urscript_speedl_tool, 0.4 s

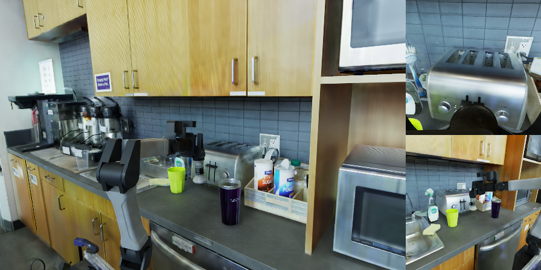R -30 283 1061, 51 18 84, 86 -3 -51, 54. Camera 503, -1 18 98, 100 3 0

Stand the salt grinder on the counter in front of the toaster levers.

speedl(in_tool([-0.094, -0.001, 0.012, 0.00, 0.00, -0.01]), a=5)
rq_move(210)
